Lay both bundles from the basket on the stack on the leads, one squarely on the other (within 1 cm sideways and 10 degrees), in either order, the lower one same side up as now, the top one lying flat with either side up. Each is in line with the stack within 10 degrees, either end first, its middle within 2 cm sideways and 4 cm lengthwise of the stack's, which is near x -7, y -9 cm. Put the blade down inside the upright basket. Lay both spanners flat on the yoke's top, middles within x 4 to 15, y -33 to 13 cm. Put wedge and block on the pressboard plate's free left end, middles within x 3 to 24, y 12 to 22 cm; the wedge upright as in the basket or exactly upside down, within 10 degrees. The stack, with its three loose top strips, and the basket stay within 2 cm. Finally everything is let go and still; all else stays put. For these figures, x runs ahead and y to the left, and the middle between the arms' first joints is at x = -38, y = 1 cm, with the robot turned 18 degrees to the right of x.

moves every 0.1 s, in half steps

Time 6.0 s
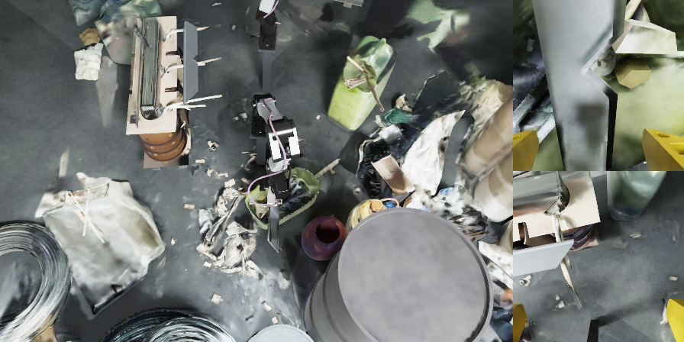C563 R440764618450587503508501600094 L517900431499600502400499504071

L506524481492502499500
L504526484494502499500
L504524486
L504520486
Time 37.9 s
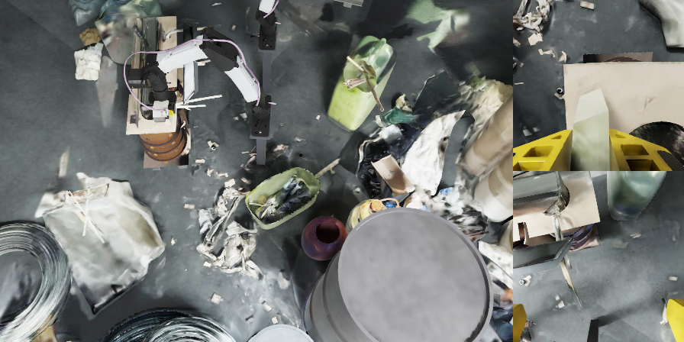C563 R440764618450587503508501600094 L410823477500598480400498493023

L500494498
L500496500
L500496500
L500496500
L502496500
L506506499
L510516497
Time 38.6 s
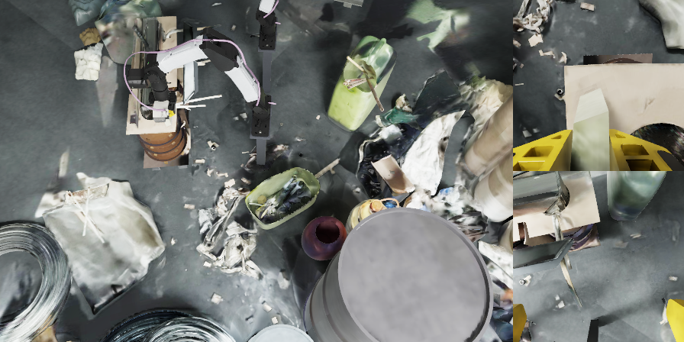C563 R440764618450587503508501600094 L411823476500598480400499493023

L510516497500500500515
L502506496502500502515
L494496497502500504514
L494496497
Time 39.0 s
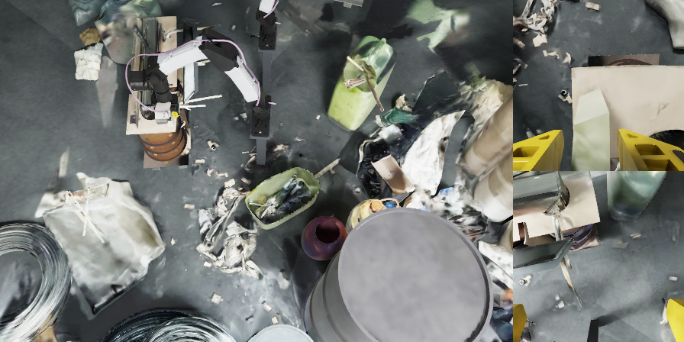C563 R440764618450587503508501600094 L412825476502598480400500493037

L494496499
L494494499
L503466490
L512436479
L531436457
L545444441501502506500
L558466436
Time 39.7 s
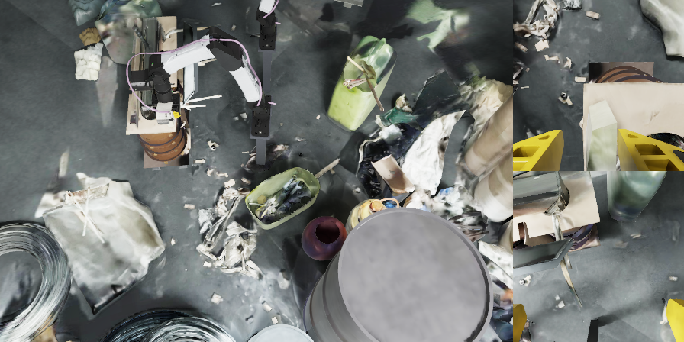C563 R440764618450587503508501600094 L416818470500598480401498490037

L564500437504504500500
L555522440506504501500
L543528442507504505500
L532534445511502511500
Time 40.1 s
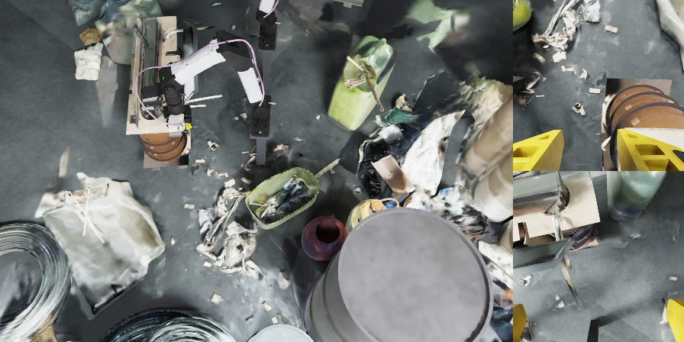C563 R440764618450587503508501600094 L427821460504598480401502487037

L526538451512500515500
L523540454514500518500
L521542456514500518500
L521544456514500520500
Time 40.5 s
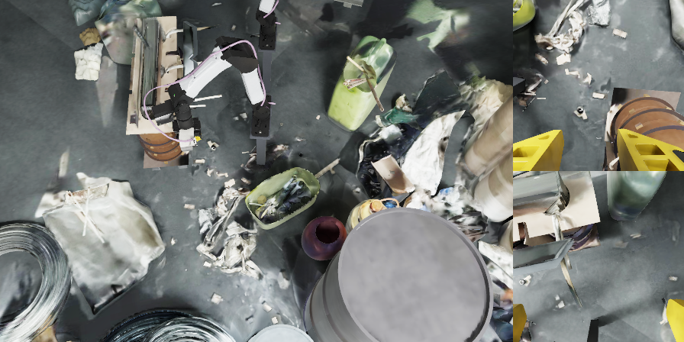C563 R440764618450587503508501600094 L435828451503599486402501482037

L521542458514500520500
L525542461514498522506
L525542461512498521506
L524542463512500521500
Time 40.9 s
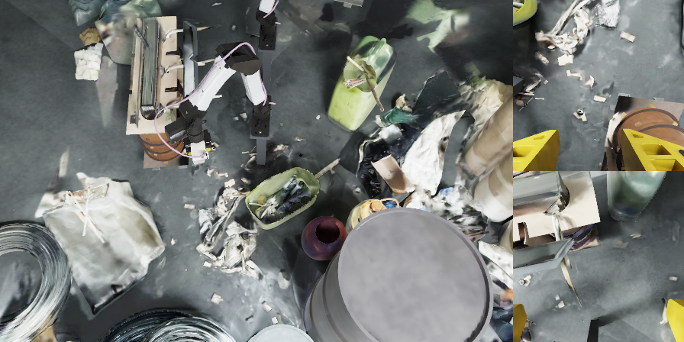C563 R440764618450587503508501600094 L444837443500600493403498475042

L526544463512500519500
L528548463512500519500
L532554467512500517500
L537560472514500516500
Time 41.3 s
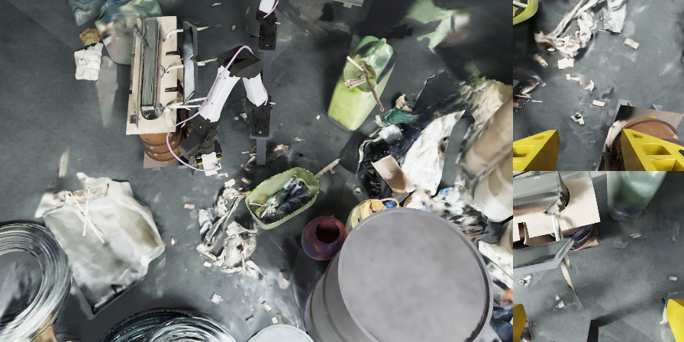C563 R440764618450587503508501600094 L451843437495600497405495469042

L539562474514498516500
L537558476514498516500
L539558478514498516506
L540558480514500516506
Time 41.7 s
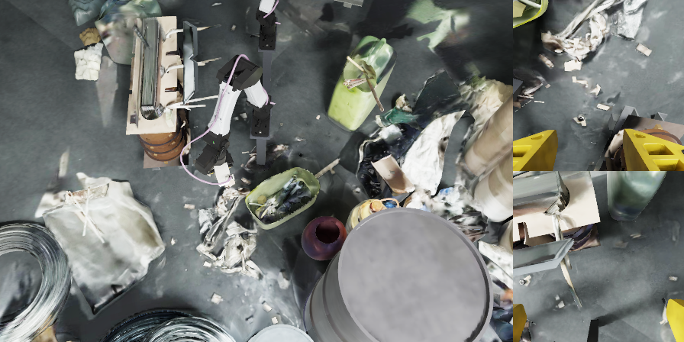C563 R440764618450587503508501600094 L461852432493600504407495463045

L540558482512500515500
L546560487512498515500
L548560489512498515500
L545558491512498515500
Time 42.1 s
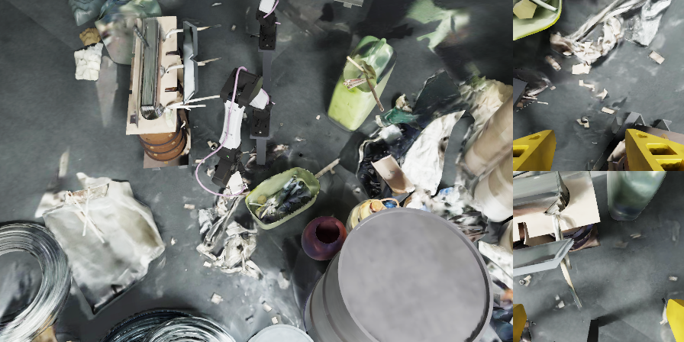C563 R440764618450587503508501600094 L472862429490599512410496456048

L545560493512498515500
L547560495512498515500
L545556495512498515500
L545556493510496515506
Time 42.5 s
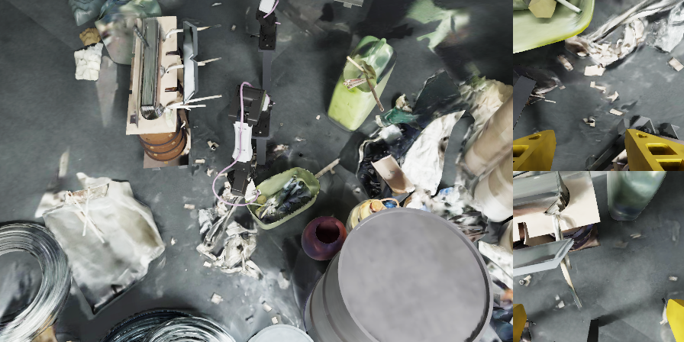C563 R440764618450587503508501600094 L481871430488597519413498452048

L543558491510496517506
L543556493508496515500
L544558499510496515500
L546558505511494513500
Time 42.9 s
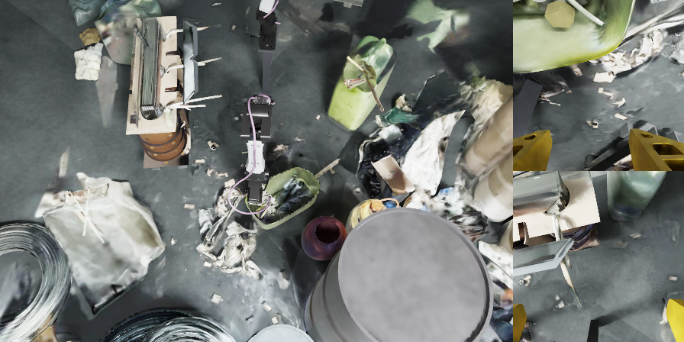C563 R440764618450587503508501600094 L491880429484595525416500446053

L543558507511494513500
L541564513511494513500
L537566514511496511500
L533564514509496511500
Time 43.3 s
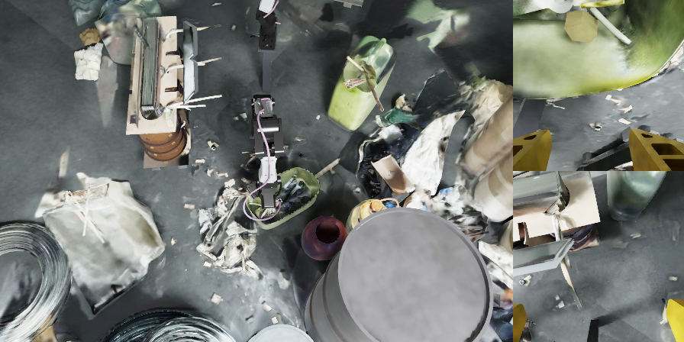C563 R440764618450587503508501600094 L499890430480593530419502441053

L521546512507500509500
L511540509503502508500
L501538506501502508500
L499540508501502508500
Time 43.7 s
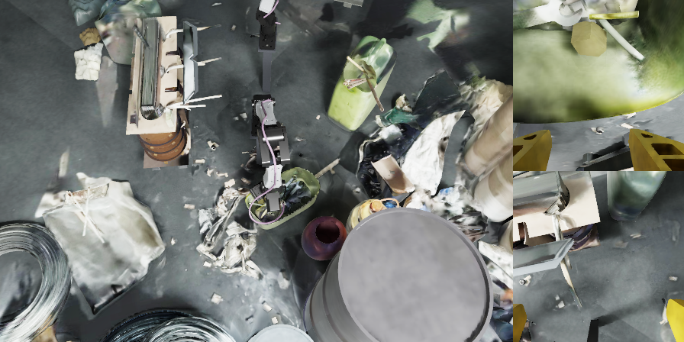C563 R440764618450587503508501600094 L503897431478592532420501440053

L499536510501500506500
L497530510501500506500
L497526506501500506500
L497526506501500506500
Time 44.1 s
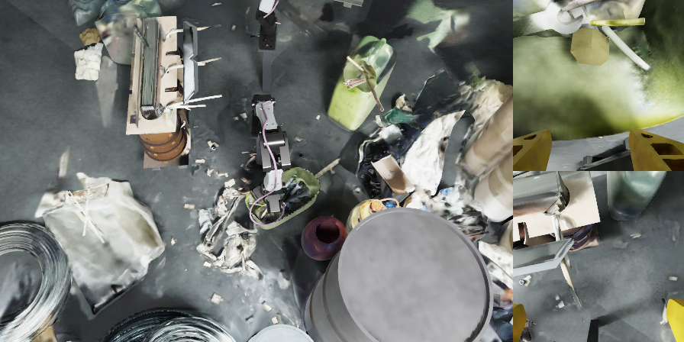C563 R440764618450587503508501600094 L503902431477592533420502440053

L497526508501500506500
L499524512501500506500
L497520512501500506500
L497514512501500506500
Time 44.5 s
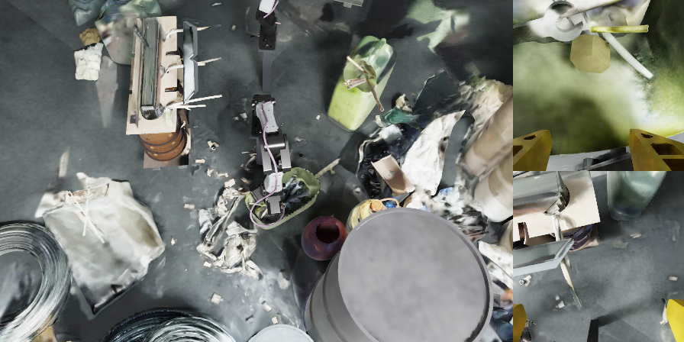C563 R440764618450587503508501600094 L503904431477592533420502440053

L497510510
L497508510
L495508509
L495506511501500506500
L495506511501500506500
L494506513501500506500
L494506513503500506500
L494506513503500506500
L494506513503500506500
L494506515503500506500
L494506515503500506500
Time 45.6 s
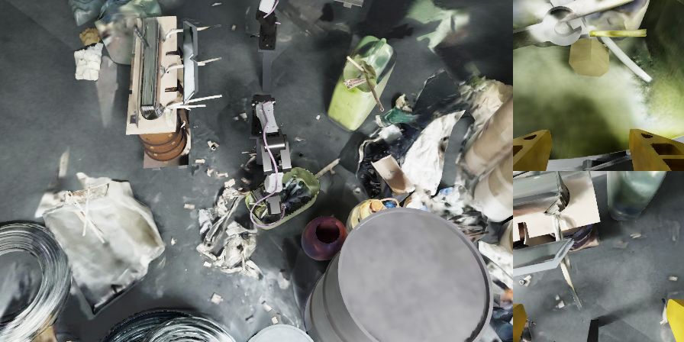C563 R440764618450587503508501600094 L503905431477592532420501440053

L494504513
L495504511
L497502510
L497502510
L497502512
L495502509
L495502511
L495502509
L495502511
L495502509
L495502509
L495502509
L495502511
L495532509
L495560507
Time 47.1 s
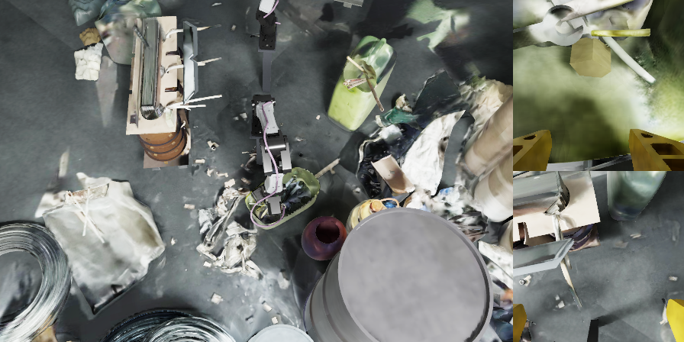C563 R440764618450587503508501600094 L504907431477591533420501441053

L495578506
L498558504
L498544498
L499536492
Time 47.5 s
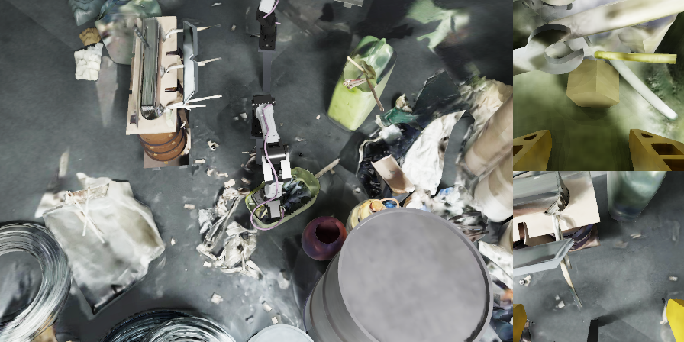C563 R440764618450587503508501600094 L503917432477591535420502441053

L497540492
L496536502
L495530506
L496524504
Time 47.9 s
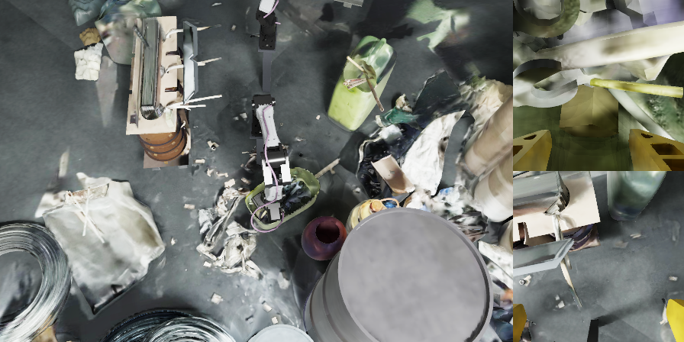C563 R440764618450587503508501600094 L504922432477591534420502441053

L496520502
L496520502
L496520504
L496518504
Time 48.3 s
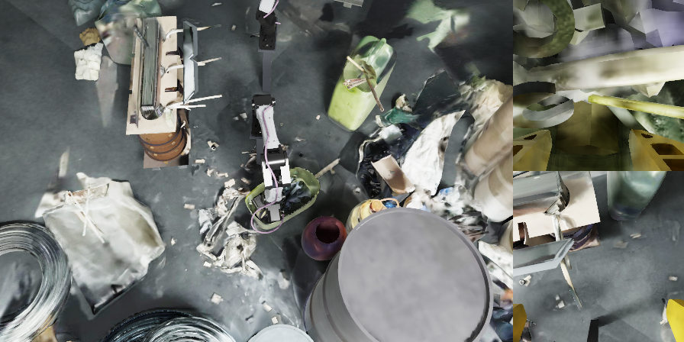C563 R440764618450587503508501600094 L504925431477591534420501441053

L495512506
L496506504
L496504504
L496504504
L496504504
L496504504
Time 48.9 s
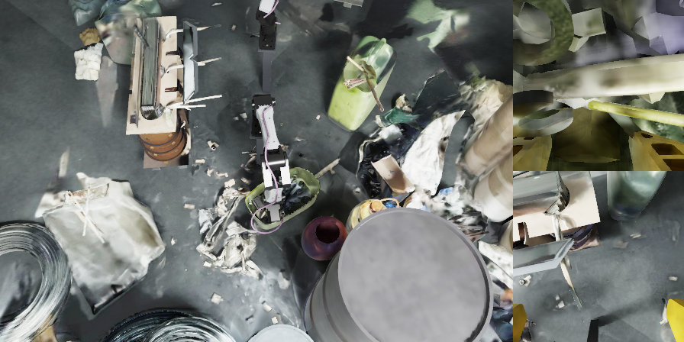C563 R440764618450587503508501600094 L504926431477591534420501441053

L496502504
L496502502
L496502502
L496502502
L496500504
L496500504
L496500504
L496500504
L496500504
L496500504
L498500504
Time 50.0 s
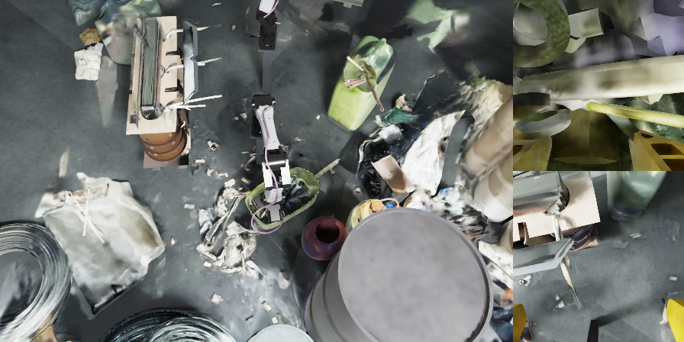C563 R440764618450587503508501600094 L503926431476591533420500441053

L498500504
L500500504
hold
hold
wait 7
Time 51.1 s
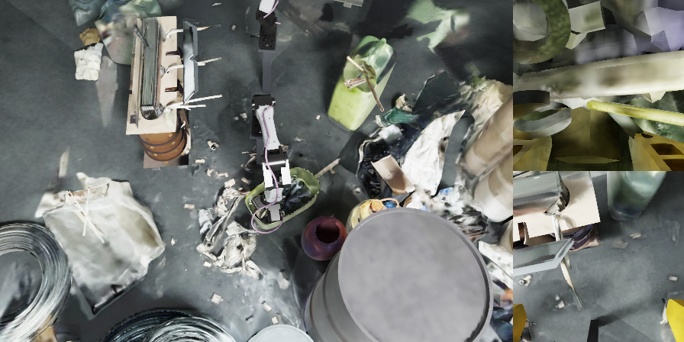C563 R440764618450587503508501600094 L503926432475591533420500440053

L500500500500500500460
L500500500500500500460
L500500500500500500461
L500500500500500500461
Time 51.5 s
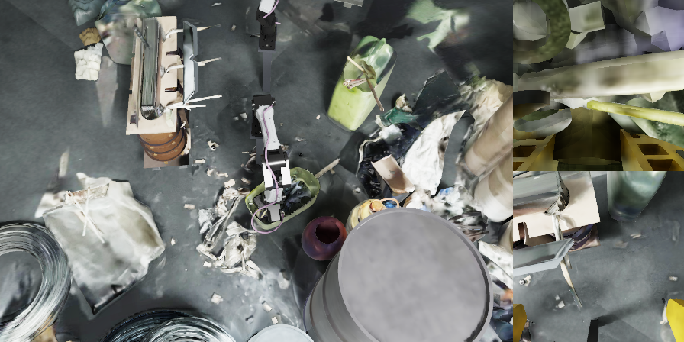C563 R440764618450587503508501600094 L503926432475591533420500440040

L500500500500500500461
L500454496
L499406492
L497364477
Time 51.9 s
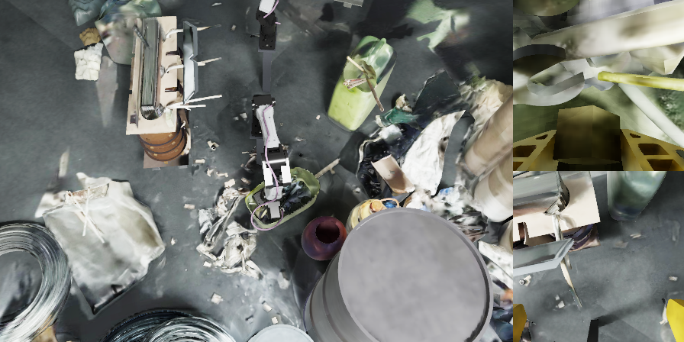C563 R440764618450587503508501600094 L503920435475590536420501440040

L493340453492502499490
L470348442492506499490
L450358446494510499490
L419374454500514502490
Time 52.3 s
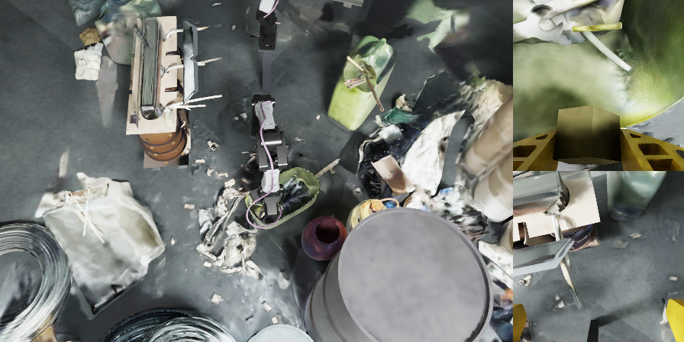C563 R440764618450587503508501600094 L499898426477592531417498445040

L402382463504514502490
L395388470504510500490
L393388468504508500490
L391388469502508500490
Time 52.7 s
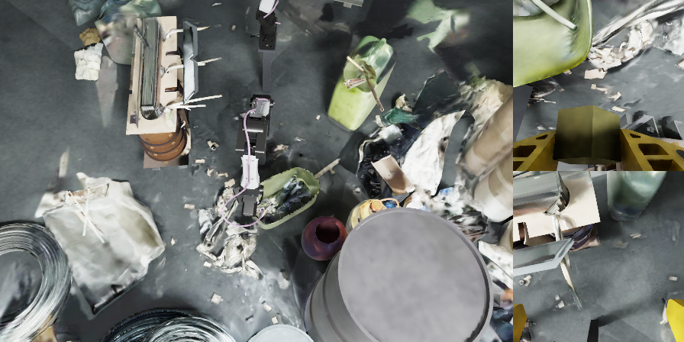C563 R440764618450587503508501600094 L482884422480592535411498455040

L386386473500508500490
L385386485500508500490
L382386495502508500490
L383388503502506502490
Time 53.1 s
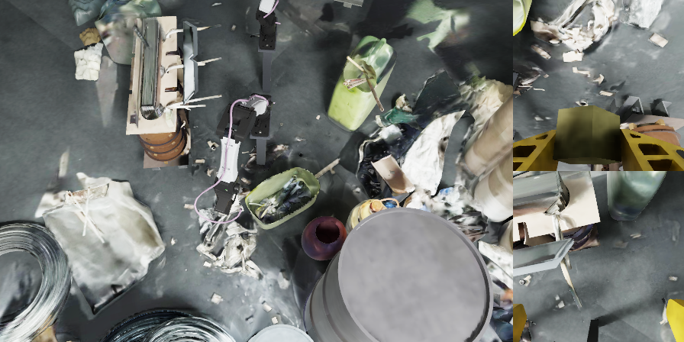C563 R440764618450587503508501600094 L466872420483592536407497463040

L382388507500506502490
L383386519500506500490
L383386523500506500490
L382386531500506502490
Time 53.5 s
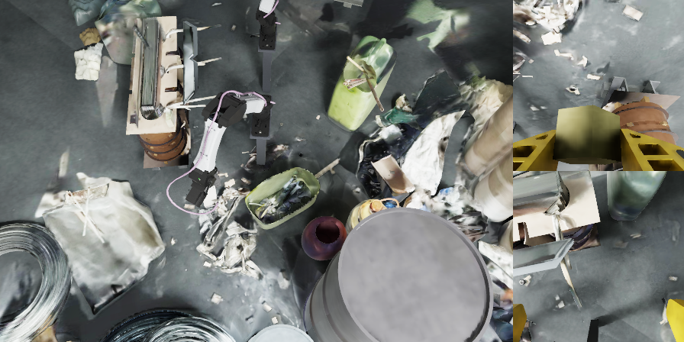C563 R440764618450587503508501600094 L445858423485592537404496472040

L385386537500506502490
L390386548500506502490
L391384554500506502490
L392384562500506502490
